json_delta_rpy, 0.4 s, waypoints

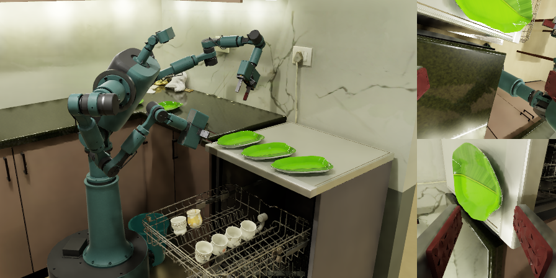R 355 -24 61, 64 59 -50, -34 -37 -87, 36. L 474 288 178, -30 -52 -80, -39 -70 60, 85. Camera 520 -1715 671, -10 93 -34, 99 10 0

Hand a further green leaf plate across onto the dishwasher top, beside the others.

{"right": {"position": {"x": -14.5, "y": -45.7, "z": 24.7}, "rotation": {"roll": 0.2, "pitch": -0.1, "yaw": -0.5}, "grip": 1.00}, "left": {"position": {"x": 0.1, "y": 0.4, "z": -2.9}, "rotation": {"roll": 0.2, "pitch": 0.2, "yaw": 0.3}, "grip": 1.00}}
